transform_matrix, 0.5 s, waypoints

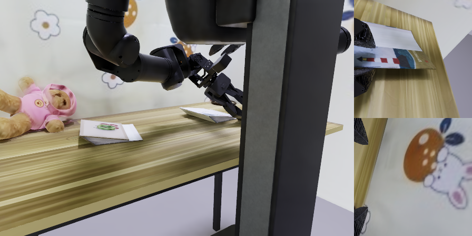R 381 -323 226, 78 25 -57, 29 -96 -3, 92. L 104 -240 41, -47 -62 -63, -19 77 -61, 31. Camera -481 440 240, 81 -53 -24, -55 -83 0
right matrix: 0.554 0.285 0.782 0.381 0.142 -0.958 0.249 -0.323 0.820 -0.027 -0.572 0.226; gripper: 0.092
left matrix: -0.862 -0.195 -0.468 0.104 0.160 0.771 -0.617 -0.240 0.481 -0.607 -0.633 0.041; gripper: 0.031

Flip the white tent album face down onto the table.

left matrix: -0.864 -0.189 -0.467 0.142 0.158 0.778 -0.608 -0.186 0.478 -0.600 -0.642 0.098; gripper: 0.044
